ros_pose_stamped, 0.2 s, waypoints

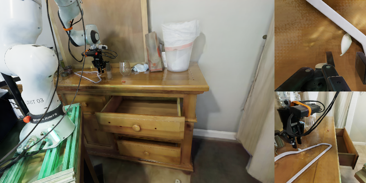R 266 530 31, -2 0 -100, -68 73 1, 32. Camera 230 -579 348, 25 86 -45, 94 -33 -11
pose: {position: {x: 0.2664, y: 0.5299, z: 0.0305}, orientation: {x: 0.364, y: -0.931, z: -0.004, w: 0.008}}
gripper: {position: 0.0322}

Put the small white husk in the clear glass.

pose: {position: {x: 0.2677, y: 0.5308, z: 0.0216}, orientation: {x: 0.367, y: -0.930, z: -0.008, w: 0.002}}
gripper: {position: 0.0321}
